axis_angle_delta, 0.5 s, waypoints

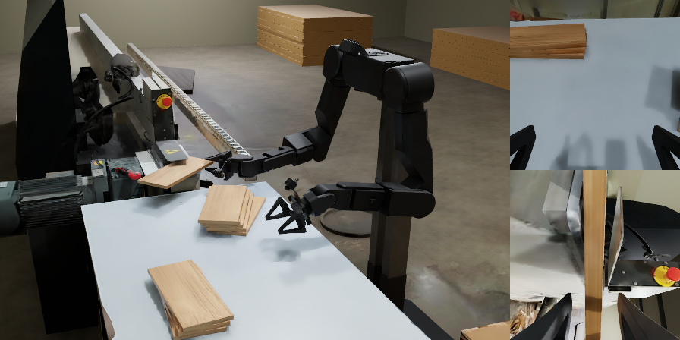R 473 -372 86, 74 -67 -7, 6 -4 100, 38. L 441 226 95, 92 -1 -38, -2 -100 -2, 99. Camera 1046 1679 835, -33 -88 -34, -94 35 0

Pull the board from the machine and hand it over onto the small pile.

right position: 0.9 -1.4 0.0; rotation: 0.66 -0.38 -0.64 1.2; gripper: 3.8
left position: 0.0 0.0 0.0; gripper: 9.9
